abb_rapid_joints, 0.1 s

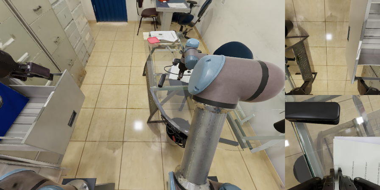R joints 78 -48 77 -119 -89 98, 742 -318 38, 0 1 -100, 95 -32 0, 9. L joints 71 -127 112 -101 -82 -16, 370 358 430, 47 -1 -88, 1 100 -1, 88. Camera 75 -4 732, 58 -1 -81, -1 -100 1
T_ROB_R: MoveAbsJ [78.3,-47.6,76.7,-119.3,-89.3,97.7], vmax, fine, tool0;
T_ROB_R: g_MoveTo 8.6;
T_ROB_L: MoveAbsJ [71.4,-126.7,111.6,-101.4,-82.4,-15.7], vmax, fine, tool0;
T_ROB_L: g_MoveTo 87.5;

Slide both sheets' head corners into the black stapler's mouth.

T_ROB_R: MoveAbsJ [78.8,-44.7,71.3,-116.7,-89.3,92.5], vmax, fine, tool0;
T_ROB_R: g_MoveTo 0.0;
T_ROB_L: g_MoveTo 87.6;
